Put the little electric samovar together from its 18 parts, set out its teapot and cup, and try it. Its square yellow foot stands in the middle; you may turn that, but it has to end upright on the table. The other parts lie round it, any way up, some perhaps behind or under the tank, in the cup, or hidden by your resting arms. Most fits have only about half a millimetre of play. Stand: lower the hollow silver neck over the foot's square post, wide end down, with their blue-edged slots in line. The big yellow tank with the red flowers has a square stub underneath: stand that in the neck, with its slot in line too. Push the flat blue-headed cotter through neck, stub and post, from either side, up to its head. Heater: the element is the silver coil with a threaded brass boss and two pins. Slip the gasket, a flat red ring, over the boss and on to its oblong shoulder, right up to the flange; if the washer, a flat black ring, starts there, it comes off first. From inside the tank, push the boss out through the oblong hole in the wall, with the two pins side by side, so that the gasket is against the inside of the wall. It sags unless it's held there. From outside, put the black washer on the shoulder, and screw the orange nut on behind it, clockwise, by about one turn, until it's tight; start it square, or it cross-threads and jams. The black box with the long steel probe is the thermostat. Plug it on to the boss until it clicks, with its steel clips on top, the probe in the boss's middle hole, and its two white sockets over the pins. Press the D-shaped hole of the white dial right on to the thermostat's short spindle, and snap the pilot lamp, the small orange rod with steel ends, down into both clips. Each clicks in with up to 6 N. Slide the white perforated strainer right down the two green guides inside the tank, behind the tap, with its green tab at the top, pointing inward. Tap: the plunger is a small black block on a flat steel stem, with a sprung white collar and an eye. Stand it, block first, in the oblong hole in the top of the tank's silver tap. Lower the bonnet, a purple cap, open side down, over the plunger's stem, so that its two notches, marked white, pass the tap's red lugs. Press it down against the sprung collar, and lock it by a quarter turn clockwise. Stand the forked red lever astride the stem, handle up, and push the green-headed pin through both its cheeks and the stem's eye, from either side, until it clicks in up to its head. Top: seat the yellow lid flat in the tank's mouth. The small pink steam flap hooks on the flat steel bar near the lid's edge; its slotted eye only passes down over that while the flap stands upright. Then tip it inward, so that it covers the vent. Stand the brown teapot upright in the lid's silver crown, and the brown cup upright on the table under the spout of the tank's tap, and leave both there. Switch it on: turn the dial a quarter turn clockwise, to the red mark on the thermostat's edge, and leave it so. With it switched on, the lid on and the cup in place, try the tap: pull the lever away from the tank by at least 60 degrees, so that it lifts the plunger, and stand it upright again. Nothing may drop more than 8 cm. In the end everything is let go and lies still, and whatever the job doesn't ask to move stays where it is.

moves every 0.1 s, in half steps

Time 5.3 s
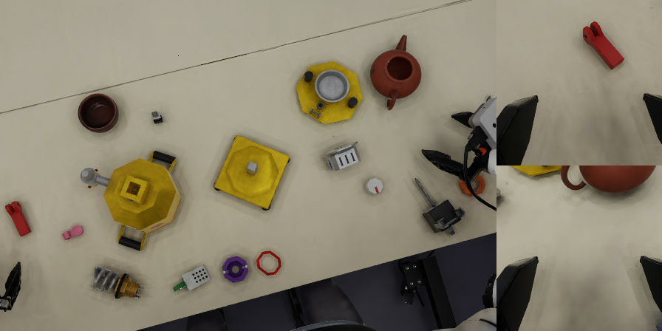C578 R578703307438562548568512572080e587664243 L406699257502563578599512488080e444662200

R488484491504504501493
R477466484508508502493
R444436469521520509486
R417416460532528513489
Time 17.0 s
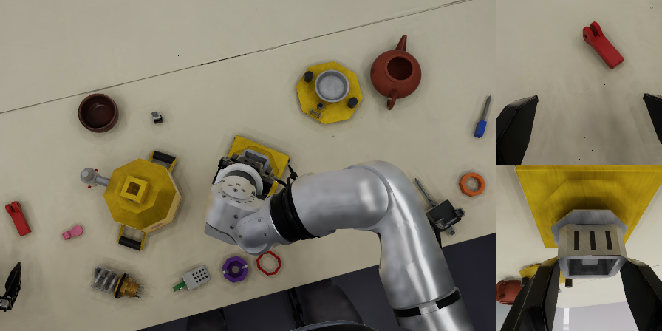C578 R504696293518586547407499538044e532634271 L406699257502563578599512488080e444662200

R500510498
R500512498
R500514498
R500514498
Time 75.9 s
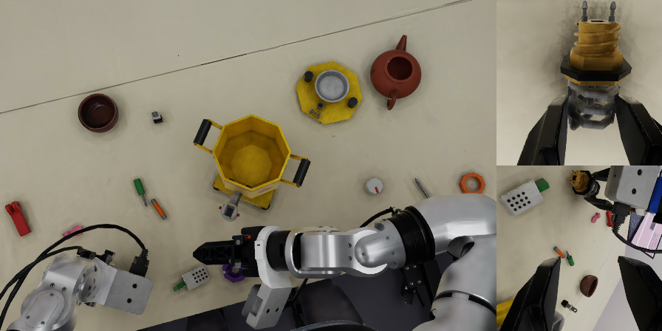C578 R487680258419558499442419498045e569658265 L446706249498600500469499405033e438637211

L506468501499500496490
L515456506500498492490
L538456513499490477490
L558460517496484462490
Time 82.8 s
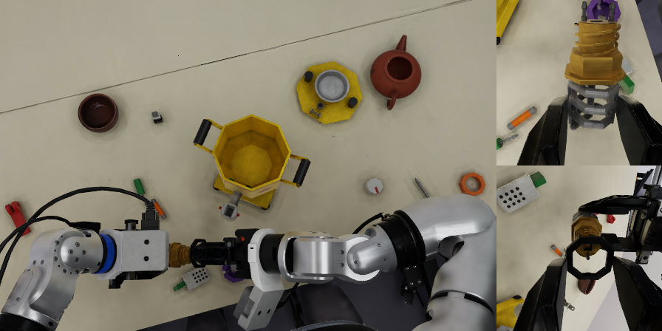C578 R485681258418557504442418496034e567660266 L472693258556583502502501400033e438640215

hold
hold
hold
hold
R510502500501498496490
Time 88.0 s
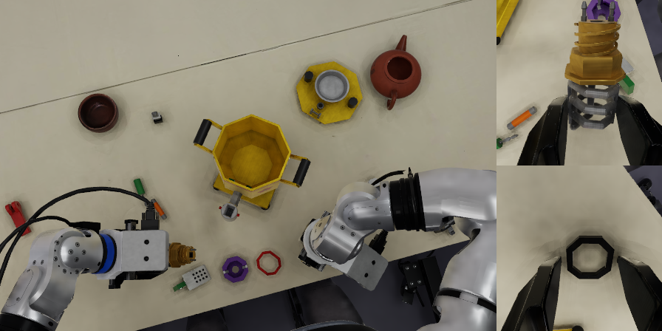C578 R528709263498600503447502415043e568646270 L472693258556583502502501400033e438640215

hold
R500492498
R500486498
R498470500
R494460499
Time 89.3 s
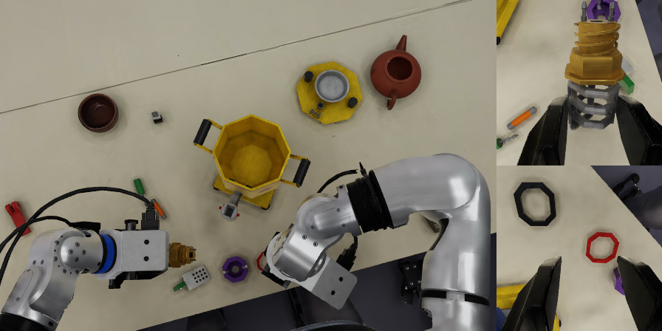C578 R515698257499600501446501416043e555642274 L472693258556583502502501400033e438640215

R484496500
R482498498
R480496497500502500500
R480496497e477486501
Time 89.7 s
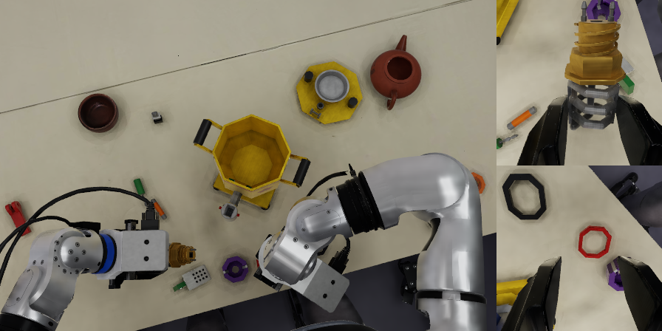C578 R513698256499600501446501416043e553642274 L472693258556583502502501400033e438640215

R482496498e477484501
R484498496
R490500498
R492500500
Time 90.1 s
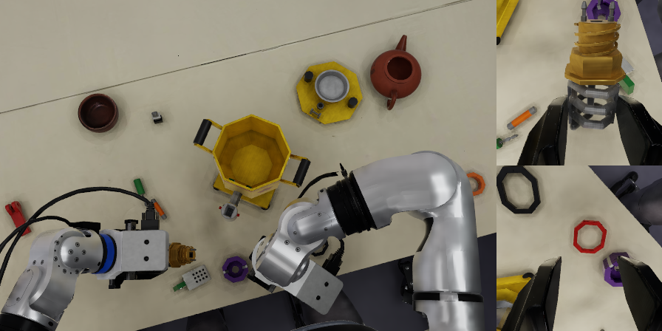C578 R511698256500600501446501416043e550640274 L472693258556583502502501400033e438640215

R494498501
R494498501
R496498501
R496498501
R496498501
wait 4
R498510500500504500500
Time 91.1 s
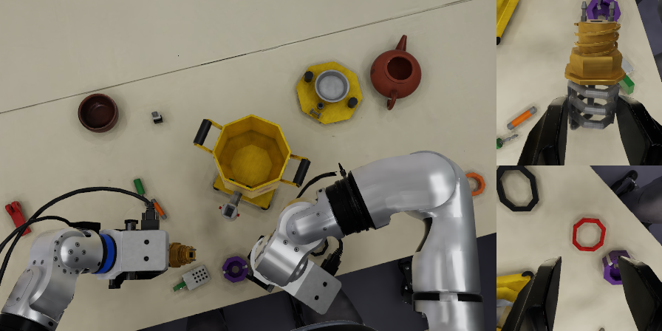C578 R510698256500600501445501416043e549640274 L472693258556583502502501400033e438640215

R498520500500506500500
R498534500500508500500
R501536504502508498500
R501534504502508498500
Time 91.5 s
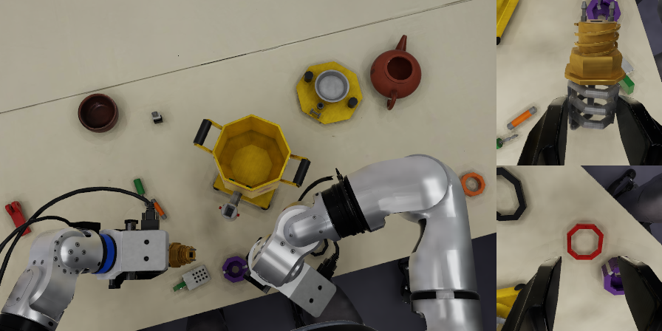C578 R509702255500600500441500419043e549643274 L472693258556583502502501400033e438640215

R501522504
R502518502
R502518502
R503522503
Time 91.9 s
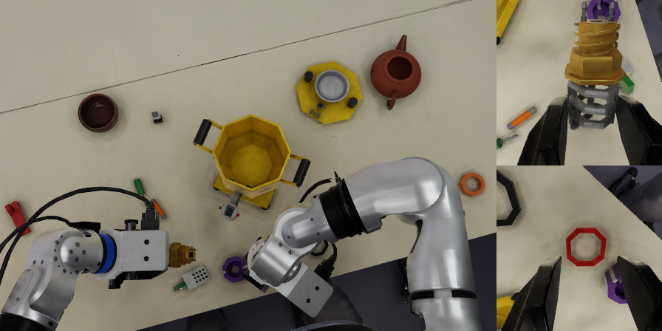C578 R509705255500600500439500420043e549646274 L472693258556583502502501400033e438640215

R503520503
R504520501
R502520500
R504514501
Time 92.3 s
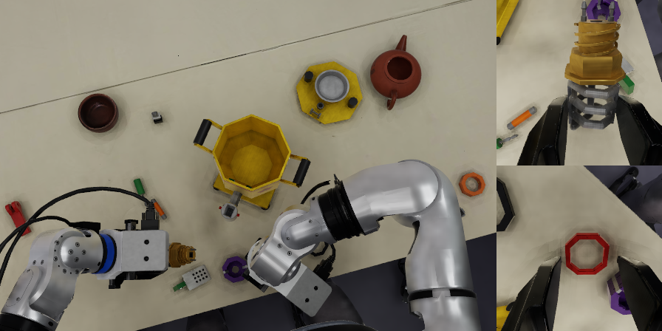C578 R509708255500600500439500420043e548647273 L472693258556583502502501400033e438640215

R503508503
R504504501
R504504501500498500460
R504504501500498500460
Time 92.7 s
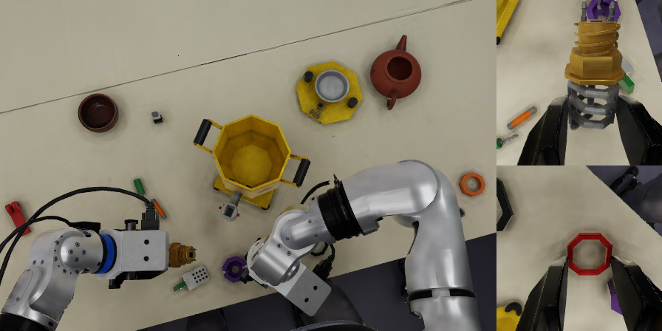C578 R509708255500600500439500420032e548647273 L472693258556583502502501400033e438640215

R504504501500500500468
R504504501502500498468
R504504501502500498468
R506504501
R504504501
R504504501
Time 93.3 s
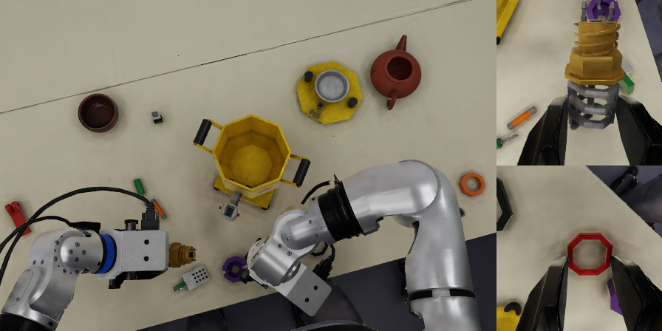C578 R509708255499600500440500420032e549647273 L472693258556583502502501400033e438640215

R504504501
R504504501
R504504501
R504504501
R504504501
R504494501
R504486501
R500464500497504503490
R493444496494508509490
R479430495488520524490
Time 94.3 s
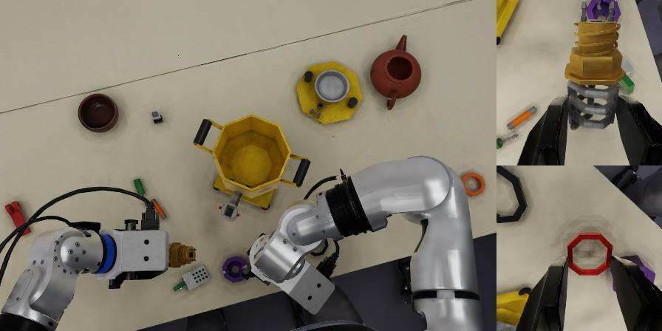C578 R509702257496600500437498423032e551644274 L472693258556583502502501400033e438640215

R464424494482530535490
R452426495477540548490
R446430494473544555490
R444438495474546558490
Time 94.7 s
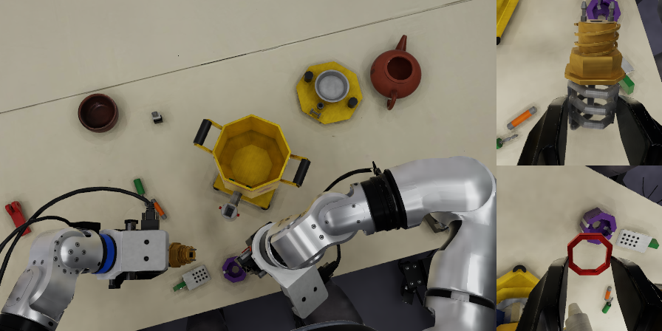C578 R502691257469595492424470443032e560643273 L472693258556583502502501400033e438640215

R441440499476548558490
R440446503476548560490
R443450507478550561490
R444458510480548559490e522562474
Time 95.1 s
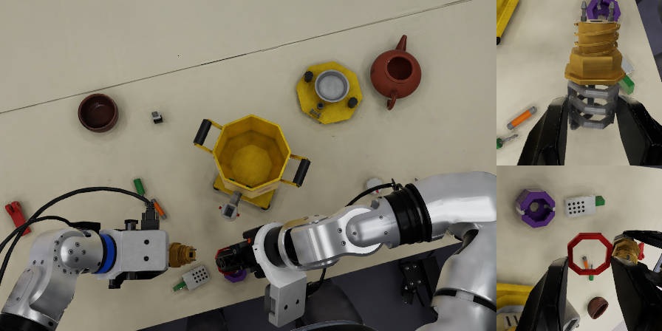C578 R494685256441580491425441471033e567648270 L472693258556583502502501400033e438640215

R446464512483548558490e511572472
R456472514489538547490
R468476515494528536490
R484484509499514520490
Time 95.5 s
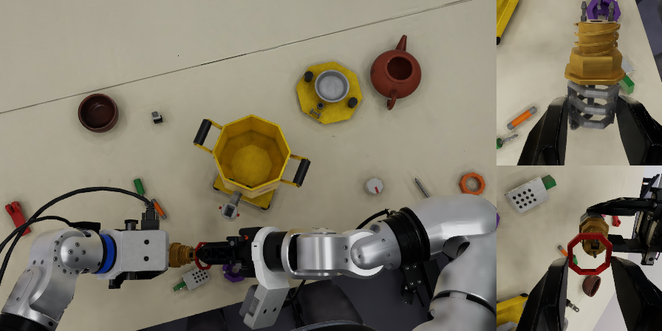C578 R487682258420560502440420497032e568659265 L472693258556583502502501400033e438640215

R492490500500506508490
R497492497
R497494495
R499494496
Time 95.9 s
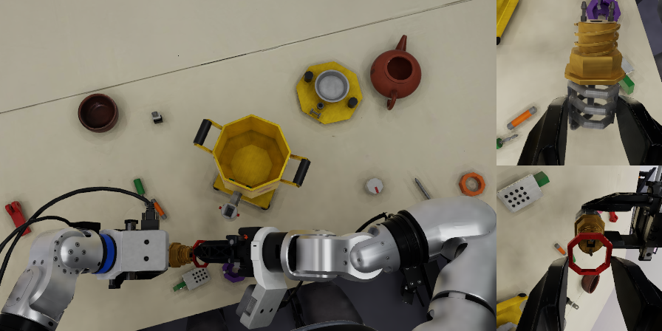C578 R486681259419558503442419498032e568660265 L472693258556583502502501400033e438640215

R499494496
R498494498
hold
hold
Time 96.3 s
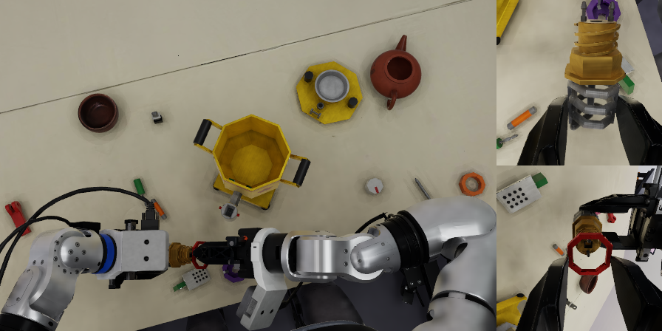C578 R486681258419558503442419497032e568660265 L472693258556583502502501400033e438640215

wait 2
R494502501499500504490
R489506502
R489508504499498504490
R491512502
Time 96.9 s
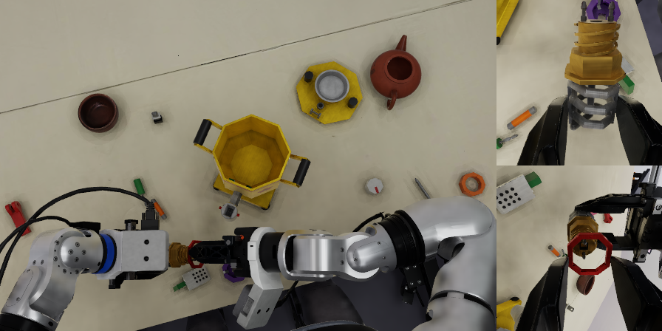C578 R485681259417556503444417497032e567661265 L472693258556583502502501400033e438640215

R490514500
R492512500
R496508501
R500504502
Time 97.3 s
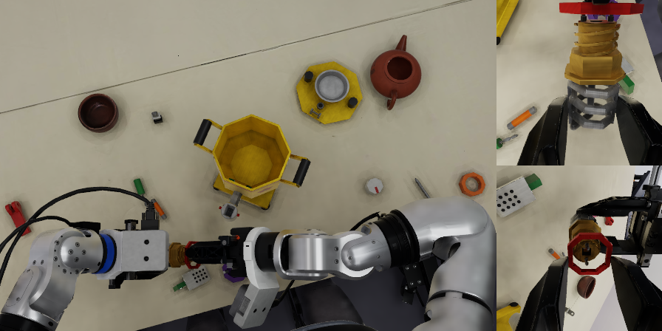C578 R483682258417556502444417497033e566662265 L472693258556583502502501400033e438640215

hold
hold
hold
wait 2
R498504502
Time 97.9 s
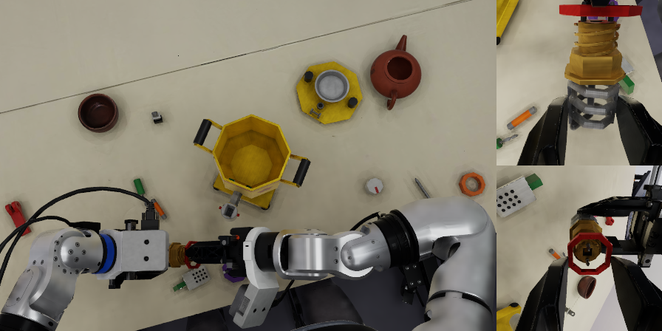C578 R483682258417556502444417497033e566662265 L472693258556583502502501400033e438640215

R496506501
R494506501
R494506499
R492506498
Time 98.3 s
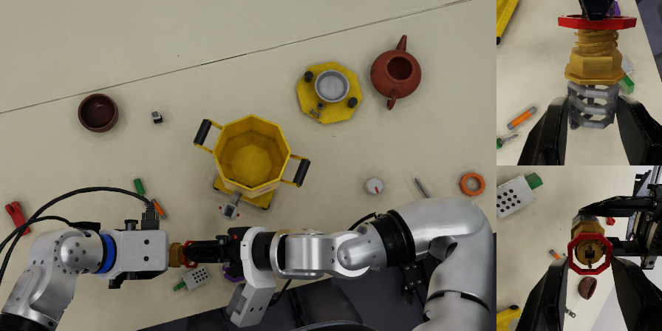C578 R482684259417556502444417497032e565662265 L472693258556583502502501400033e438640215

R492506500
R491506502
R489506502
R490508500
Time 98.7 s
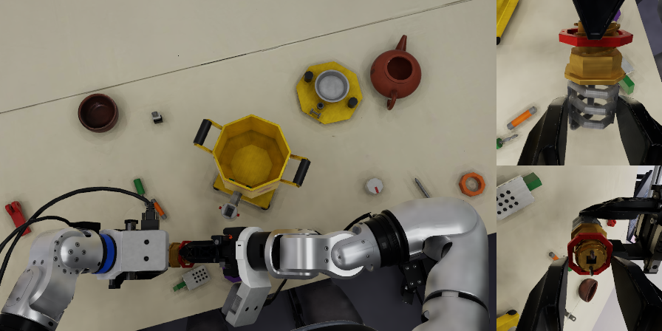C578 R481685259417556502444417497032e563663265 L472693258556583502502501400033e438640215

R490508500
R490506500
R489508502
R489508502
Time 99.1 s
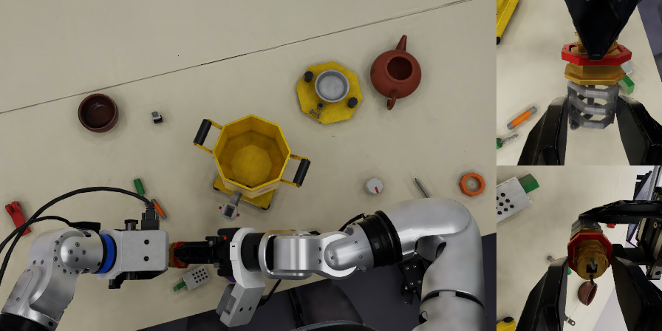C578 R479686259417556502444417497033e562664265 L472693258556583502502501400033e438640215

R489510502
R489508502
R489508502
R494506501
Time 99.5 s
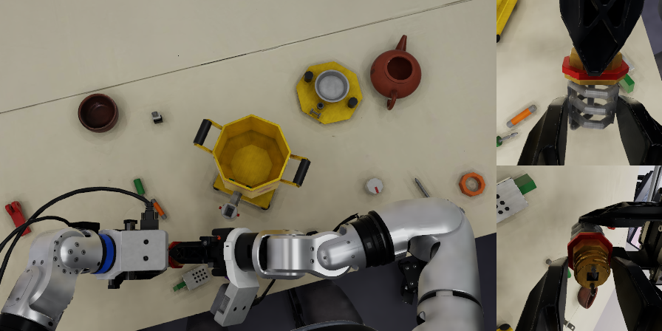C578 R477687259417556502444417497033e560664265 L471693258556583502502501400033e438640215

R498504502
R500500500 L504498501
L504498501
L504500501
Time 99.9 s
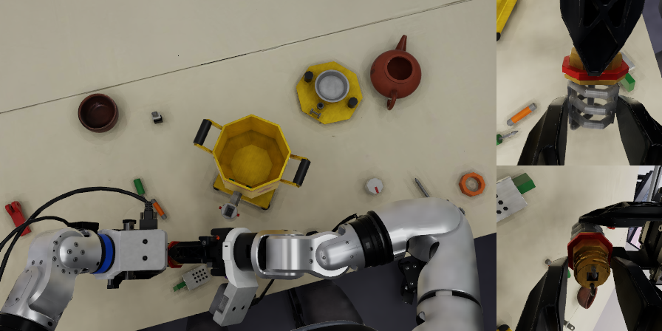C578 R477687259417556502444417497033e560664265 L471693258556583502502501400033e438640215

L504500501
L504500499
hold
hold
R500500500500500502514
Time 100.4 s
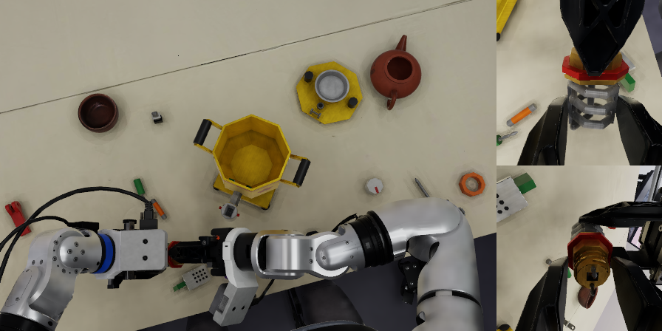C578 R477687259417556502444417497033e559664265 L471693258556583502502501400033e438640215

R500500500500500502510
R498500500500500502507
R498500498 L489502502497494503490
L489502502
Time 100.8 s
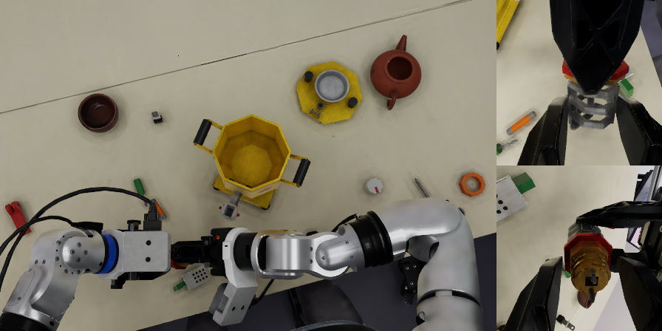C578 R477687259417556502444417497042e559665265 L473693258557582501500501400033e438640215

L491502502
R508494500 L493500503
R515488499
R530476496
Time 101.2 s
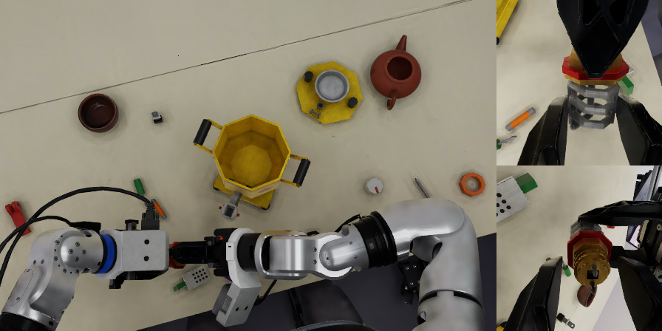C578 R478686259417555503444417496042e562664265 L472693258557582501502500400033e438640215

R540470497
R554476498496504491500 L506484508501504504490
R563484496492508482500 L512466517503506507490
R578504501486520464500 L529438535504512517490
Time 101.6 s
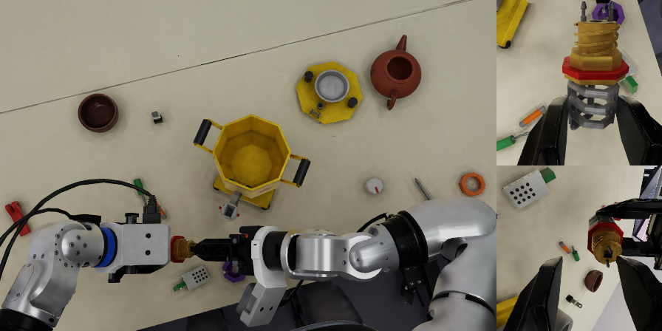C578 R488683260422562505438422500042e568660265 L473689260554584501500502400033e438639218

R587520504481528450500 L541420546503516523490
R595532507476534441506 L552414561505520534490
R601538509477536437506e508492500 L548420566503518540490
R605540510476538435506e503490503 L552436579502520546490
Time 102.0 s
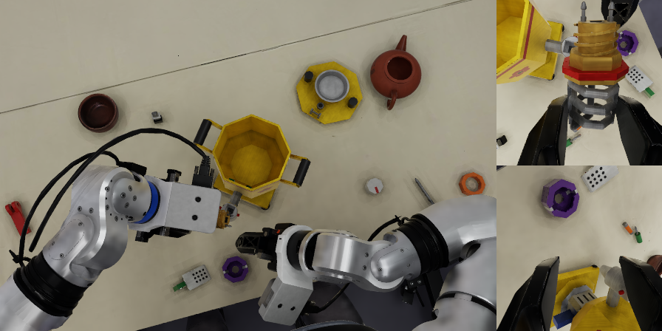C578 R503688261445583509419445519047e571657265 L484673270541591499484506402033e442637233

R605540510478540435500 L549448589503518550490
R602538511478538435500 L550474596507518551490e614428596
R603542507478538435500 L546496597507518551490
R585534507481530448500e499466512 L532518577505514540490
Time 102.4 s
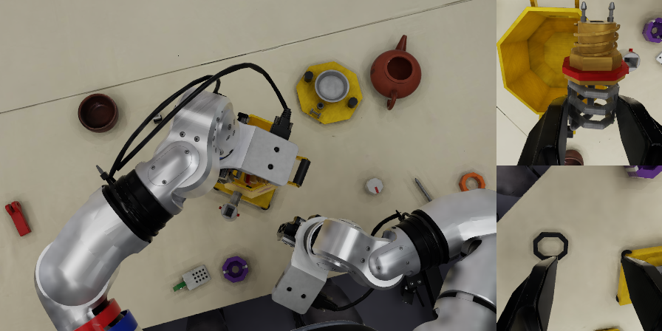C578 R521695263486599506412484545049e571654266 L498666287511599497464501407033e464626253

R565526503485524460500e499466512 L514520563505508530490
R540518497489514477500 L497510538506502518490
R520512494492508488500 L493500521506500512490
R509506498497502495500 L489494512505498507490
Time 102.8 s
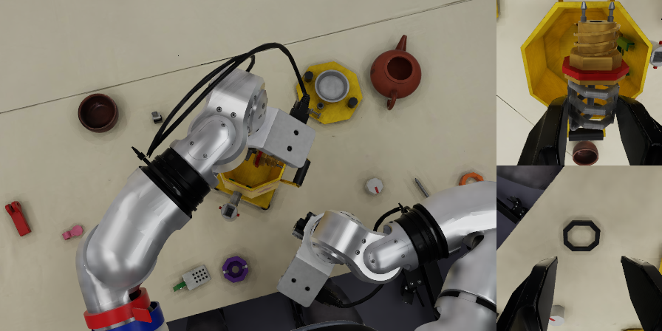C578 R527697263498600502414498551049e571651268 L499669293502600498462499408033e472625256

R506504499 L494494509505500505490
R504502499 L497496505
R506502499 L499496504
R504502499 L499496504
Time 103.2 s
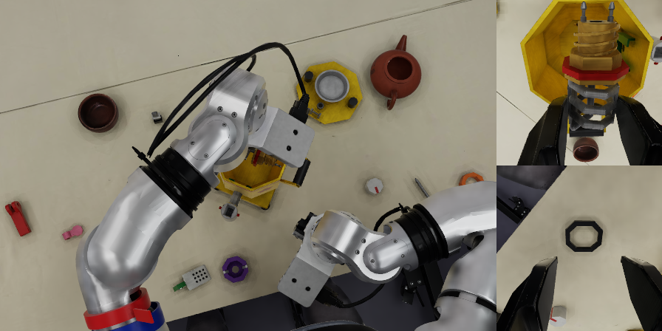C578 R528698263499600501414499552049e571651268 L499668293501600499461499408033e473625256

L499498504
hold
hold
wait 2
R500510500
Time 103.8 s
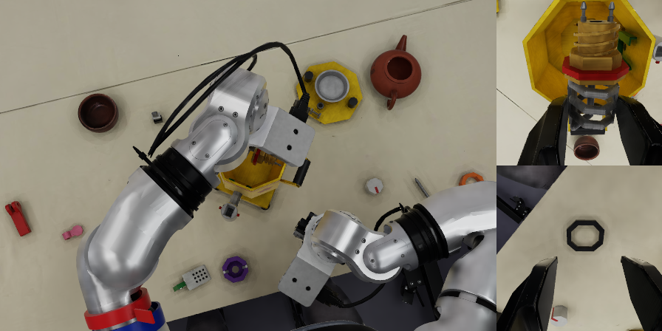C578 R528698263500600501415499552049e571651268 L499668293500600499461500408033e473625256

R502520502
R502532502
R502534502500500500500e498498502
R499530504e495494505
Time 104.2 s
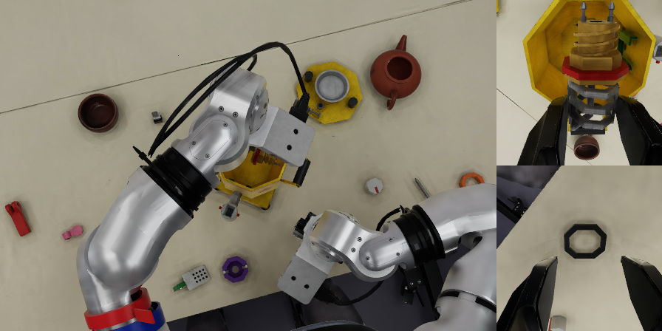C578 R528702264499600501415499552049e571652267 L499668293500600500461500408033e473625256

R503520497
R503518495
R500516498
R500518498
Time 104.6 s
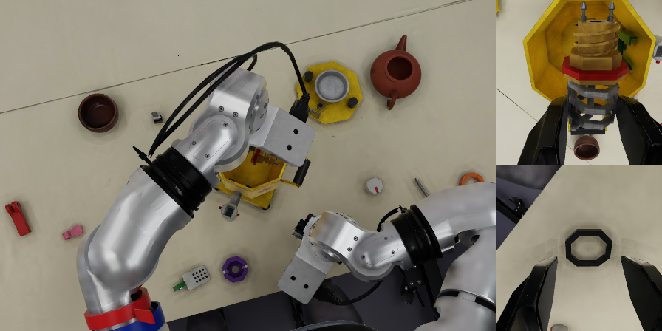C578 R528705264500600501415500553049e570652268 L499668293500600500461500408033e473625256

R500516498
R500516498e495496503
R500516500e495496503
R502512498
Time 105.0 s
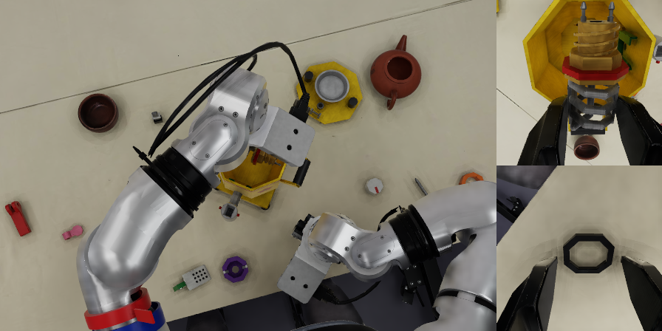C578 R528708264500600502415499552049e570652268 L499668293500600500461500408033e473625256

R501508496
R501504496
R500502498498500500460
R500502498498500500460
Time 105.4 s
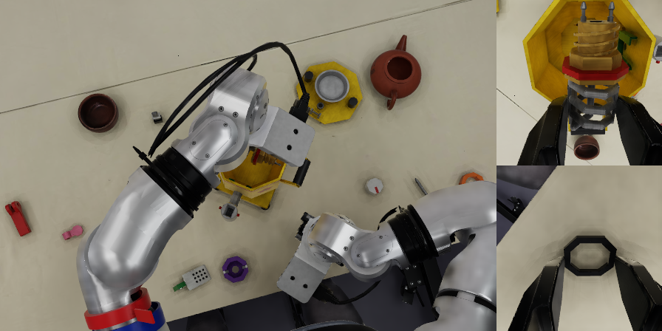C578 R528709264500600501415499552038e569652268 L499668293500600500461500408033e473625256

R500502498498502500462
R500502498500500500462
R500502498500500500462
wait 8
R501492496 L500504500
R501484496 L498508502500498500490
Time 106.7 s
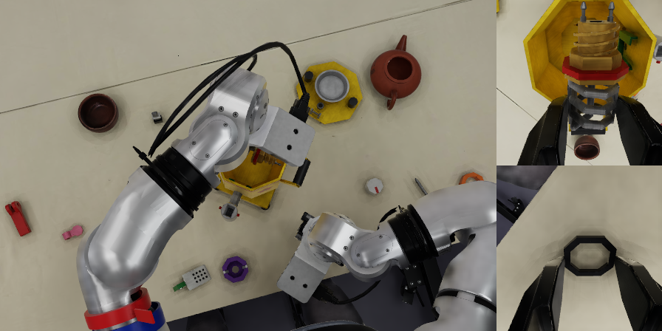C578 R528709264500600501415500553038e569652268 L499668293500600500461500408033e473625256

R498466500497502505490 L498520502
R497454505498506510490 L496530501
R493454511494516525490 L496536499e500500500
R489460514489524541490 L498538500498498500490e502496500
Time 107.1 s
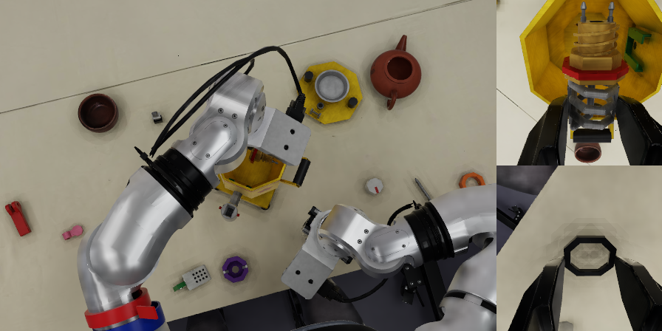C578 R529703265492600497420495560038e575649265 L498673295499600501463501407033e473626256

R485466521486532554490 L501542494
R478466526486534562490 L501544496
R476464532487538567490 L501542496
R476462533486538569490 L501542494
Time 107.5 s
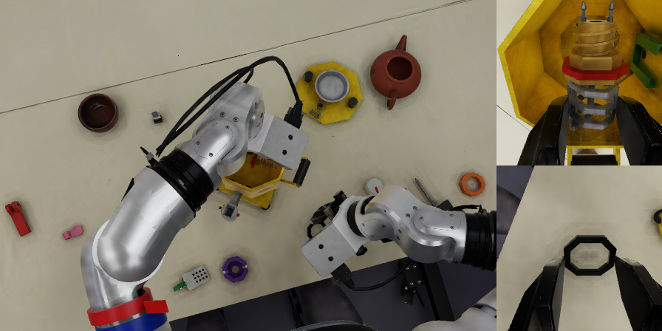C578 R529700268458591492441480578038e588647254 L498680294500600500463500407033e473628257

R475460535486540569490 L501540496
R477460538486540569490 L501540496
R479460538486542569490 L500532498
R483460539487542567490 L498524500e504500501
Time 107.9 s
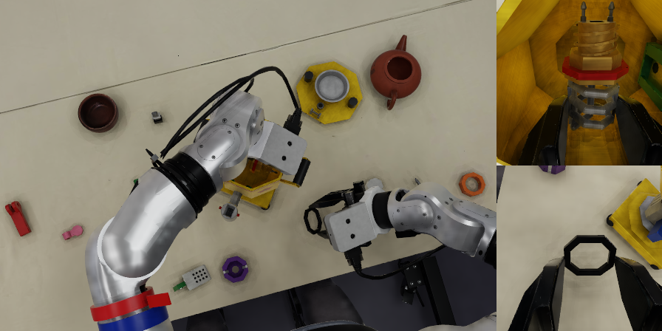C578 R526696272426567499474472592038e592646247 L498686294500600500463500407033e473630257

R487460540487542567490 L498514500e504494501
R491460539485542566490 L499508496
R493460539485544566490 L500504498
R495462540485544564490
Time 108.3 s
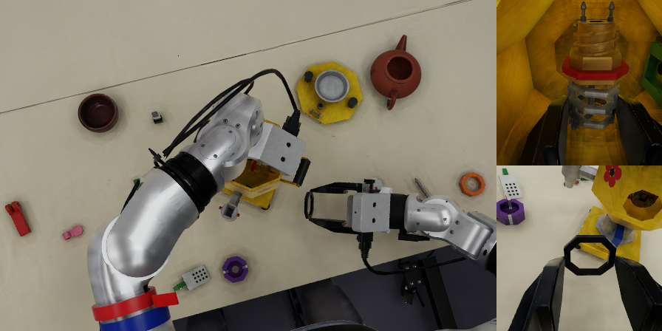C578 R524691277407535515509480598038e593651242 L498687294499600500463500407033e474630258

R495464538486542562490
R500466537486542560490
R503470531489534547490
R504476526492526533490
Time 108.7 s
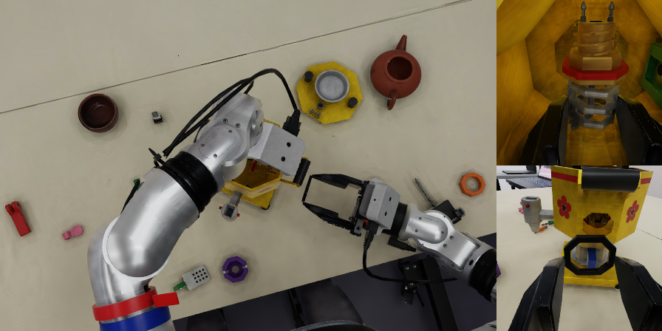C578 R524687282406506535535496594038e591660239 L498687294500600500464500407033e474630258

R505484515498514518490
R502492509500506508490
R503494505
R502494502
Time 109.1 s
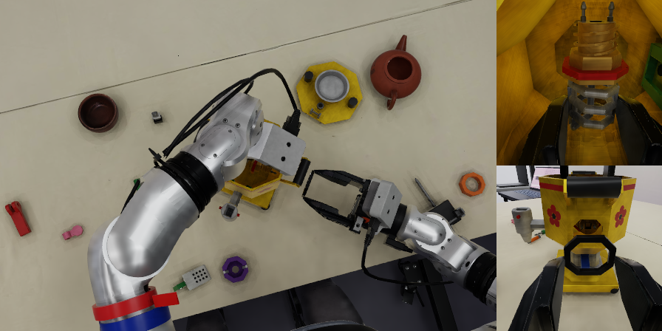C578 R524686283408502539539499592038e591662238 L498687294500600499464500407033e474630258

R502494502
R502494502
R500494502
hold
hold
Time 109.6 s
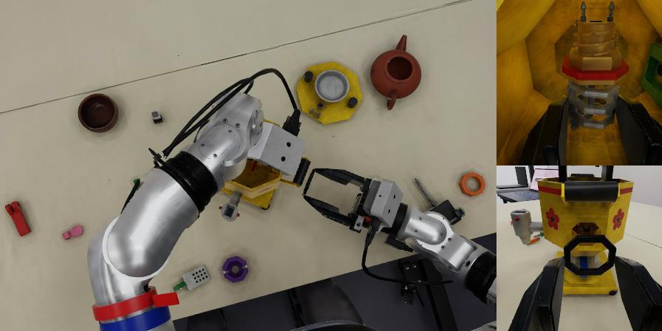C578 R524686284408501539539499592038e591661238 L498687294500600500464500407033e474630258

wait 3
L505498497
L510498494
L510500494
L512500492
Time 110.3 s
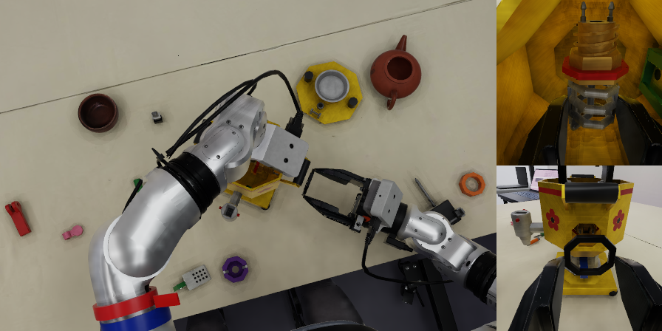C578 R524686284408501539539499592038e591661238 L499687293500600499464499407033e474629258

L516500493
L513500495
L507500497
hold
